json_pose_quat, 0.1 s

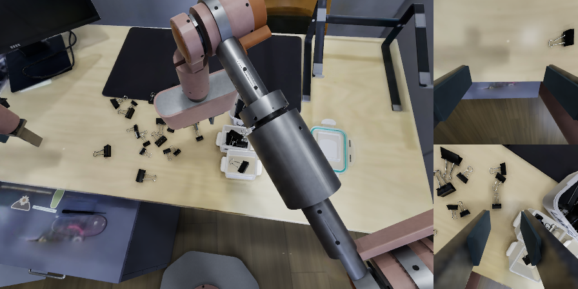R 545 3 101, 18 9 -98, 48 -88 1, 32. L 448 407 128, -1 0 -100, -1 -100 0, 78. Camera 293 -95 569, 39 11 -91, 13 -99 -6
{"right": {"position": [0.545, 0.003, 0.101], "rotation": [0.020, -0.963, -0.247, -0.101], "gripper": 0.032}, "left": {"position": [0.448, 0.407, 0.128], "rotation": [0.002, 1.000, -0.006, -0.003], "gripper": 0.078}}

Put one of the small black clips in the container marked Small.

{"right": {"position": [0.546, 0.013, 0.081], "rotation": [0.020, -0.963, -0.256, -0.086]}}
